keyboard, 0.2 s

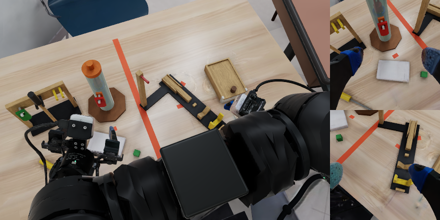R 131 639 266, -71 55 43, 53 2 85, 85. L -165 603 238, 6 50 87, 98 13 -14, 75. Camera 798, 0 91 42, 100 0 0

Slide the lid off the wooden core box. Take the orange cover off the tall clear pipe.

R> d7 f7 w13 k3 e3 l2 x8 L> a5 r9 w22 k1 l1 x14
